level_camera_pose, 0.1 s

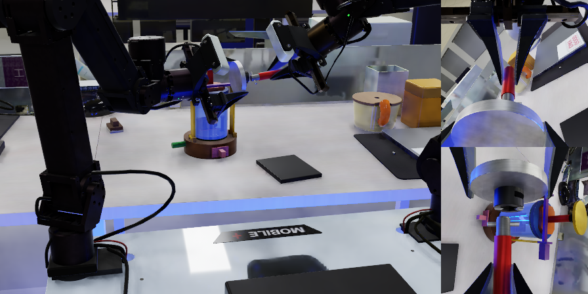R 106 231 1041, -72 62 32, -32 -70 63, 14. L 31 238 1018, 90 0 43, 31 71 -64, 66. Camera 437, 0 35 94, 100 -1 0
R527558510428562532468430563014 L508559505590500543531571436066

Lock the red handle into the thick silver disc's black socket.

R526557510428561533469429563000 L508559505590500543531571436025
